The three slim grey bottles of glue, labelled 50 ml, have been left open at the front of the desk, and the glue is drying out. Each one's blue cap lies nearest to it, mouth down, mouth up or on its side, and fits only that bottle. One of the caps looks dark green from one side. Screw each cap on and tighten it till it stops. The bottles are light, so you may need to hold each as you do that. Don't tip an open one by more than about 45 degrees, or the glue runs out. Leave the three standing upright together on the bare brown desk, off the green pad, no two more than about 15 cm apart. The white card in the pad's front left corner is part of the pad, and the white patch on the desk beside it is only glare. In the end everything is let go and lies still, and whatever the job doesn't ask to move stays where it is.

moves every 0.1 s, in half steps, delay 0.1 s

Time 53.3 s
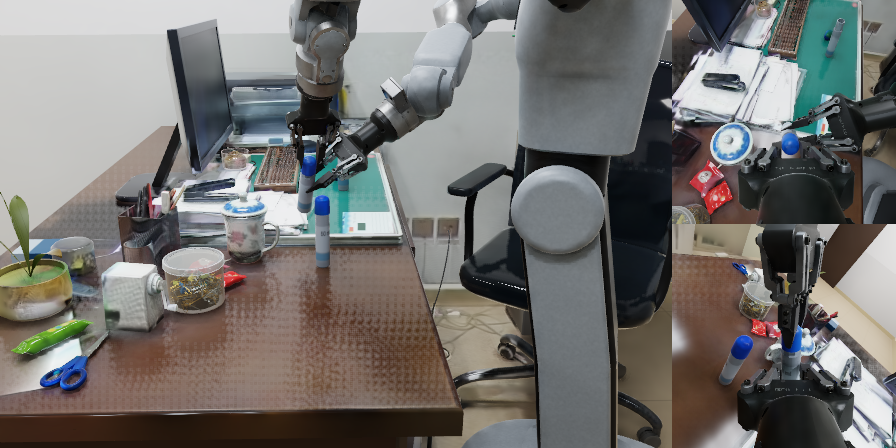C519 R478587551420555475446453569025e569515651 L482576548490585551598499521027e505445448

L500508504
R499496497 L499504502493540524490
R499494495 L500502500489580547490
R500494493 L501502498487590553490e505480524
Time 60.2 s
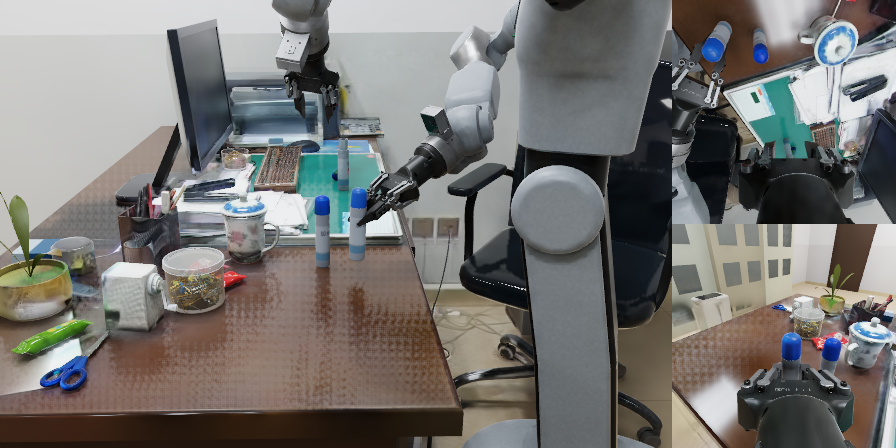C519 R501596524426543448442500582025e580536647 L485557558504577564404485524046e513430457

R501522498 L489504514503492483500
R504518498 L489502514503492483500
R502508497498500499532 L489504514503492483500
R502504497498500499532 L489504514502492485500
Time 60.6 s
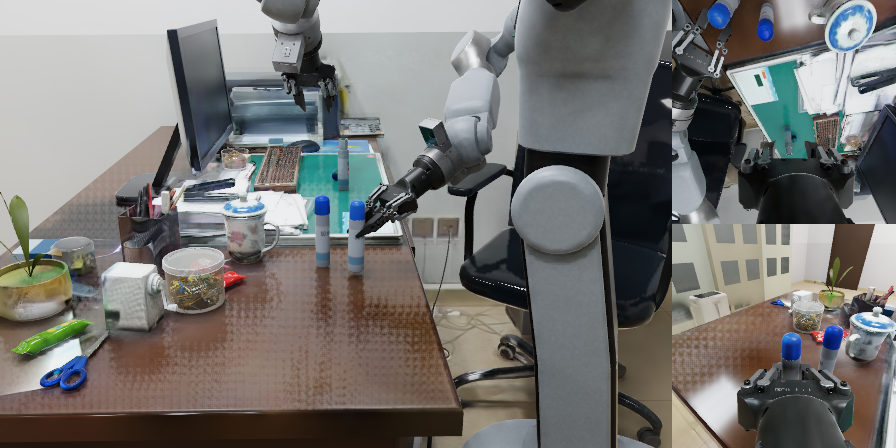C519 R501600524426543448443500582026e581538646 L486554564511572569402495521046e510434457

R502500497498500499527 L490506513500492484500
R502502497500500500509 L492506514500492484500
R513496505 L490508513500492484500
R524492514 L493506512500494484500
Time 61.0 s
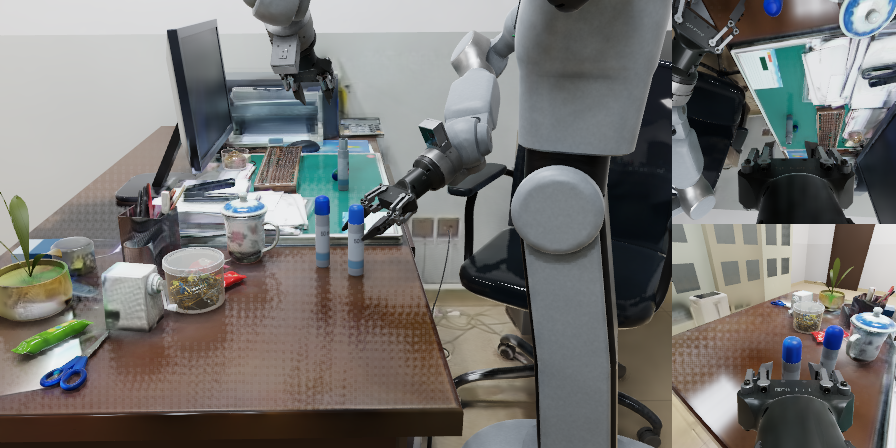C519 R501600524426543448442500582055e581538646 L486552571516567572402505518046e506437458

R538478527 L492508509499494486500
R550466534 L490510508499494486500
R542470527e546480532 L492514502497496489500
R521456515502498497492e530480525 L492512505497496489500
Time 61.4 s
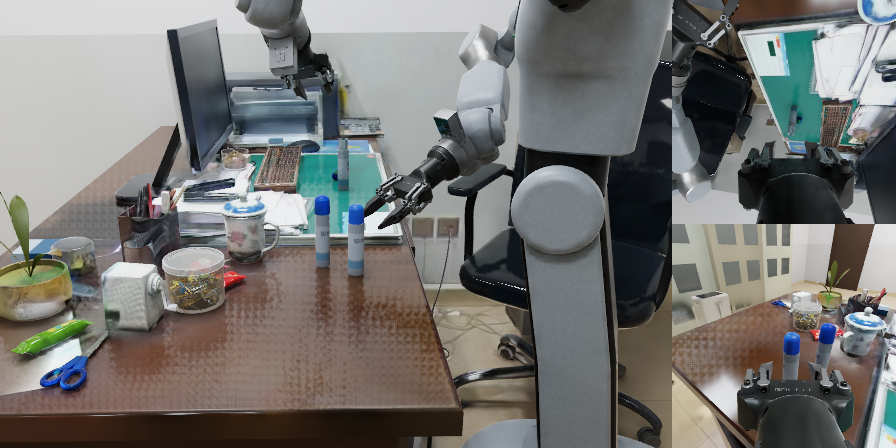C519 R509596529426543448442499582055e586534651 L486550575521563575402514516046e504440460

R508440507503496495492 L496508511499496486500
R495426520504494498495 L493512508498496487500
R495434539506494497500 L491514504497494489500
R495438548506494497500 L494512503497494489500
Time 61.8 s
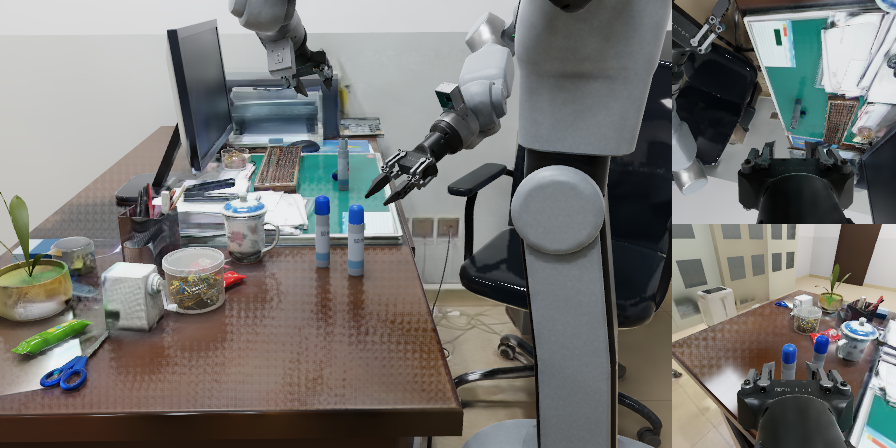C519 R511586533430548447440499580048e591528657 L486548580525559577403521515046e502442462

R495460527e523466520 L495516497495498492500
R494472538504498500500e534470520 L495516497495498492500
R500478556505496496500 L495514501496496491500e488518500
R493470570506496497500 L495516501497496489500e488520500
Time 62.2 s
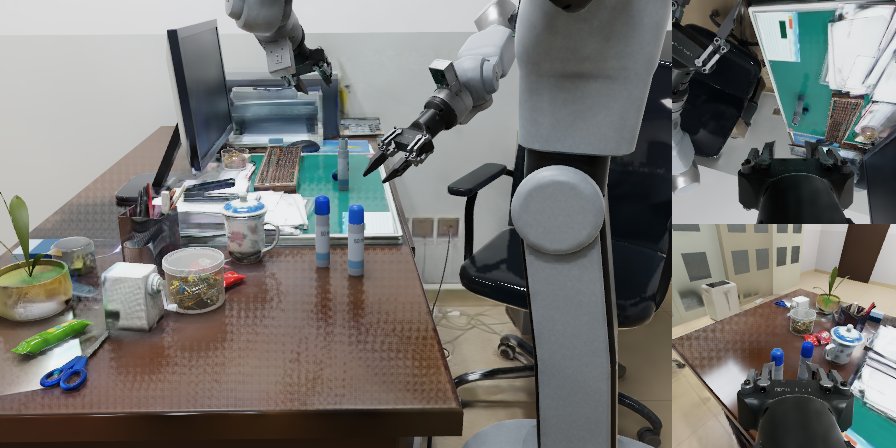C519 R511579541433551446436497577048e597519662 L487547582527557577404525515046e500444463

R491480546 L493516496496496491500
R491484546504498498500 L493516496495496492500
R498486559506494494500 L497514501496498491500
R487482581508496498500 L496516502497498489500
